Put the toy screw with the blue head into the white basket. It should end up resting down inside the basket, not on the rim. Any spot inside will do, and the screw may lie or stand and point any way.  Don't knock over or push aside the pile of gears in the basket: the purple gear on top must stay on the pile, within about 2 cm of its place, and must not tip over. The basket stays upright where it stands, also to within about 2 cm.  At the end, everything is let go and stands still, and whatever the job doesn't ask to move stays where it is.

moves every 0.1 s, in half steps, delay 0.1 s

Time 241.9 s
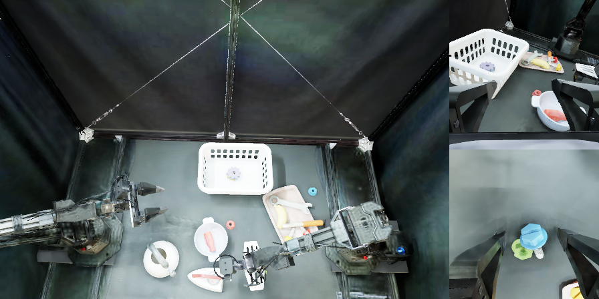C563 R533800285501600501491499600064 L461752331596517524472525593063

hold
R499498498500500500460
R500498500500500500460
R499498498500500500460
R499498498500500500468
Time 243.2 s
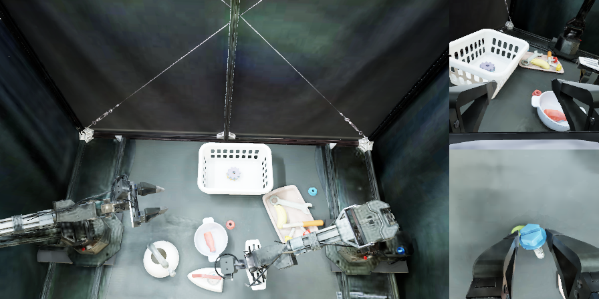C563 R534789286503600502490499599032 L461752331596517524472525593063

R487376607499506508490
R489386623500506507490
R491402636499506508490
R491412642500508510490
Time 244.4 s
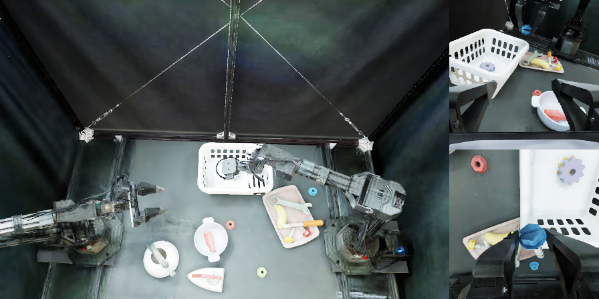C563 R532760356495600501498499600032 L461752331596517524472525593063

R495510594501504504490
R496510578
R496506555
R498504541
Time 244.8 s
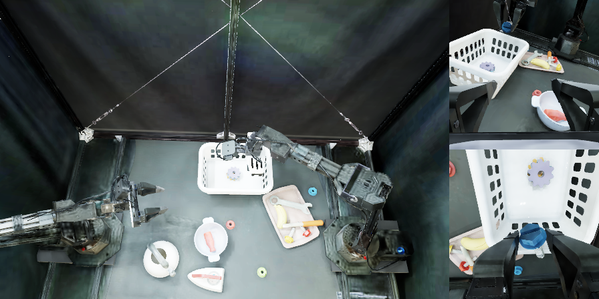C563 R532763369494600501499499600032 L461752331596517524472525593063

R499498526
R498494517
R497492512
R498492511
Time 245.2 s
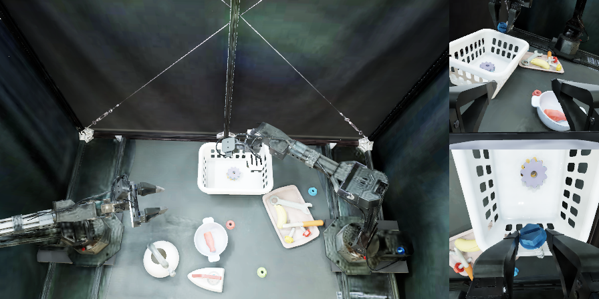C563 R532763371494600501499499600032 L461752331596517524472525593063

R498492511
R498492511
R500494510
R500498507
R501498504
hold
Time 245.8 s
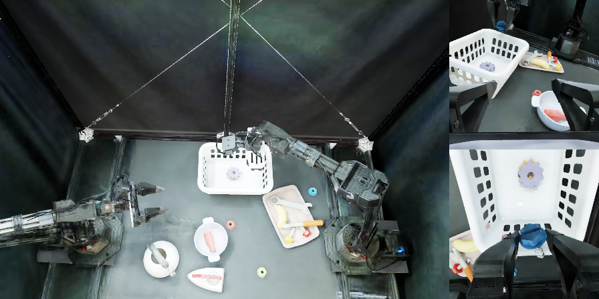C563 R532763372493600501499499600032 L461752331596517524472525593063

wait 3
R500510500
R502520499
R503546498
R505572494
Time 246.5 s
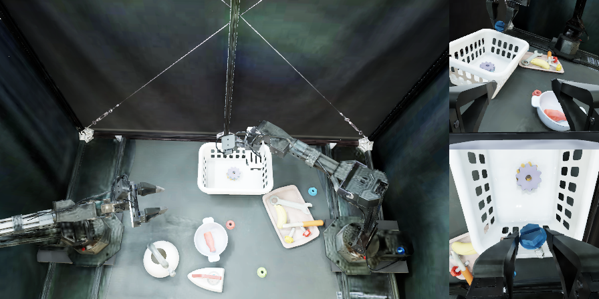C563 R531764373492600502500498600032 L461752331596517524472525593063

R507596492
R507606492
R507602492
R507594492
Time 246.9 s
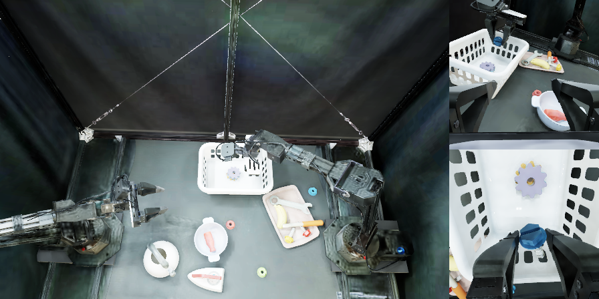C563 R531780373492600502500498600032 L461752331596517524472525593063

R507582492
R507574490
R507560490
R507548490
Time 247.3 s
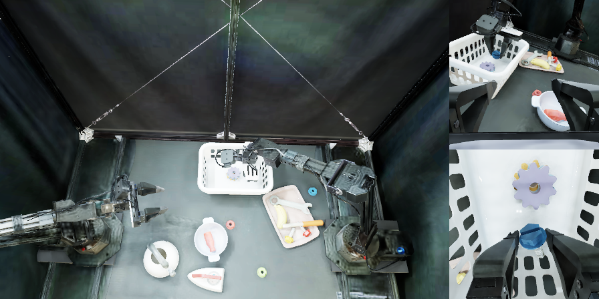C563 R531791373492600502500498600032 L461752331596517524472525593063

R507536490
R507528490
R507518490
R509512488
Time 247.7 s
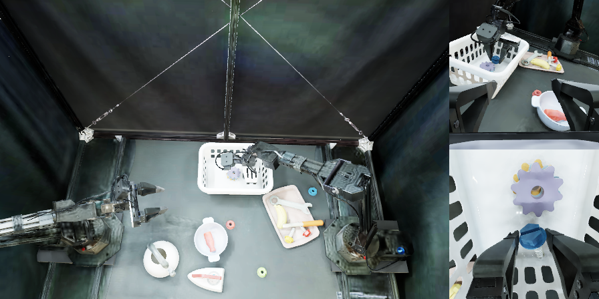C563 R531796373492600502500498600032 L461752331596517524472525593063

R509510488
R509508488
R509508488
R509508488
R506506491
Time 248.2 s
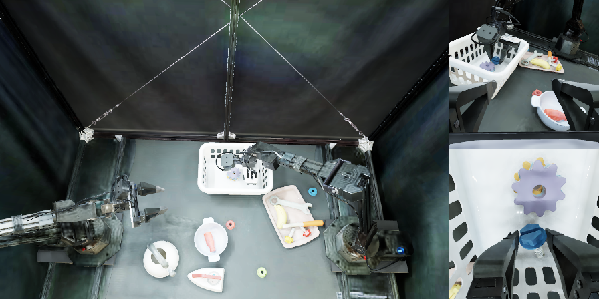C563 R532797372492600502500498600032 L461752331596517524472525593063

R504502495
hold
hold
hold
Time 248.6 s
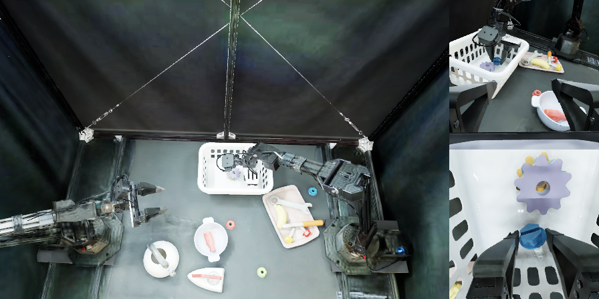C563 R532797372493600501500499600032 L461752331596517524472525593063

hold
R500500500500500500517
R500500500500500500517
R500500500500500500515
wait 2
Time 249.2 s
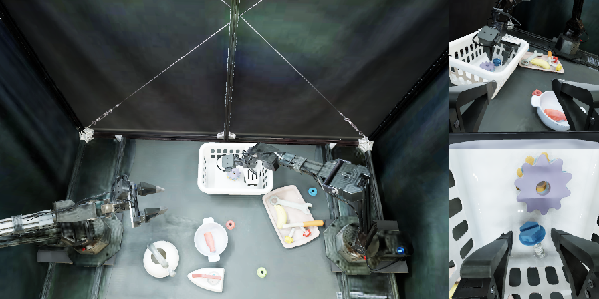C563 R532797372493600501500499600048 L461752331596517524472525593063

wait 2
R500486500
R500474500
R498436501
R494402505
R489368508504500505500
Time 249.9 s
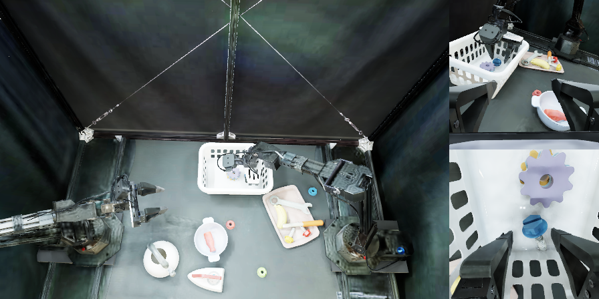C563 R533791371495600499499501600048 L461752331596517524472525593063

R489350508504500505500
R492360509504502505500
R495378506504502505500
R495412506
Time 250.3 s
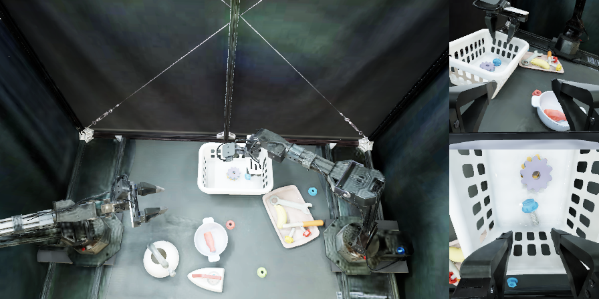C563 R533770371495600499499501600048 L461752331596517524472525593063

R495434506
R495458506
R495472506
R495480506
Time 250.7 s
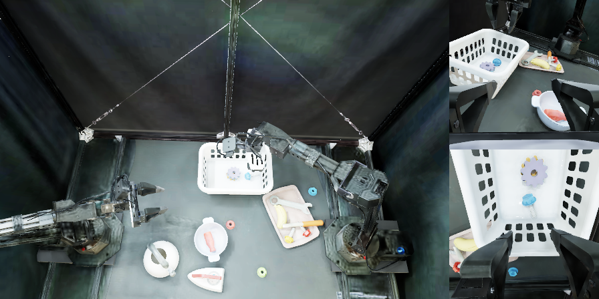C563 R533764371495600499498501600048 L461752331596517524472525593063

R493480508
R493480508
R493482508
R496488505
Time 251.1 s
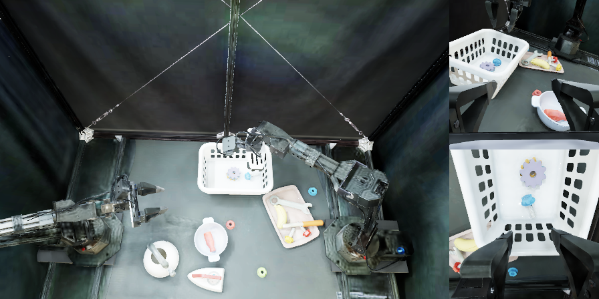C563 R532763372493600500499500600048 L461752331596517524472525593063

R497490502
R498496501
hold
hold
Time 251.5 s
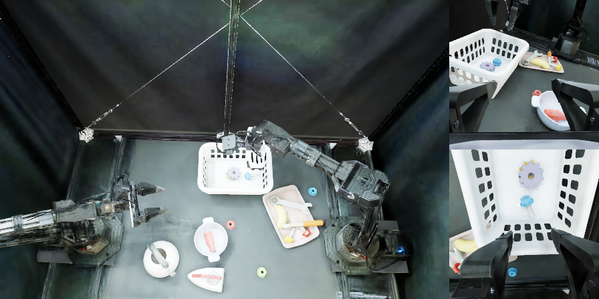C563 R532762372493600501499499600048 L461752331596517524472525593063

hold
hold
hold
hold
